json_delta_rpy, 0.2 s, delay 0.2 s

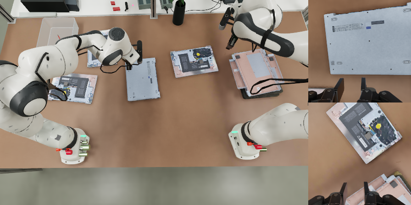R 453 -406 343, 0 0 -100, 88 -48 0, 31. L 432 162 208, 15 0 -99, -99 -3 -15, 32. Camera -151 20 1221, 31 0 -95, -3 -100 -1

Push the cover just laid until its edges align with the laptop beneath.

{"left": {"position": {"x": 23.8, "y": 6.1, "z": -15.4}, "rotation": {"roll": -0.3, "pitch": 1.7, "yaw": 0.3}, "grip": 0.01}}
